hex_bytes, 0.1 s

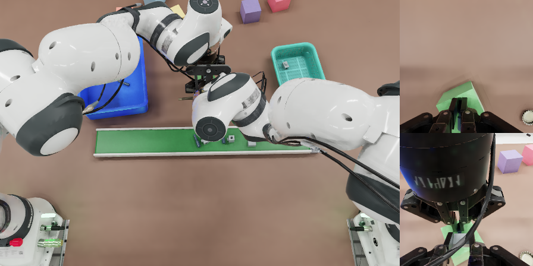R 8 937 518, -2 67 74, 100 1 2, 23. L -1 967 564, 0 100 5, 100 0 4, 7. Camera 1038, -2 94 34, 100 2 0

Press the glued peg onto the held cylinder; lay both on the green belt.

7FC801805800800800FEE800800800800800800FFF
